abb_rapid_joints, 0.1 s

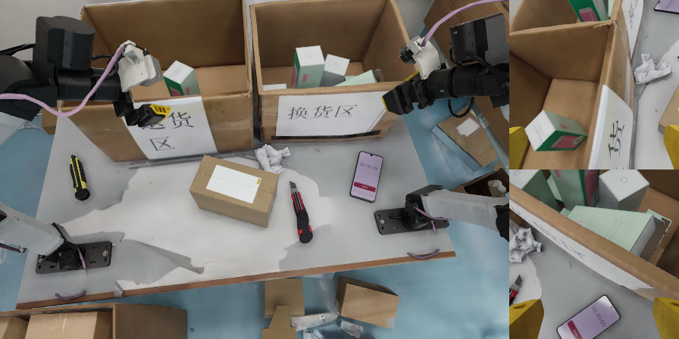R joints 16 60 85 -75 -11 -11, 219 -384 320, 56 35 -75, 52 -85 -2, 74. L joints -51 90 112 -59 8 33, 242 140 379, 38 -70 -60, -91 -19 -36, 93. Camera -205 -24 865, 44 -3 -90, -11 -99 -2
T_ROB_R: MoveAbsJ [16.3,60.4,85.4,-75.0,-10.8,-11.0], vmax, fine, tool0;
T_ROB_R: g_MoveTo 74.1;
T_ROB_L: MoveAbsJ [-51.0,90.5,112.2,-58.9,8.5,32.6], vmax, fine, tool0;
T_ROB_L: g_MoveTo 93.0;

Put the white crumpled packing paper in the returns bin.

T_ROB_R: MoveAbsJ [25.8,60.7,83.3,-71.2,-8.4,-8.8], vmax, fine, tool0;
T_ROB_R: g_MoveTo 68.7;
T_ROB_L: MoveAbsJ [-53.5,87.2,108.5,-57.6,10.8,40.2], vmax, fine, tool0;
T_ROB_L: g_MoveTo 94.4;
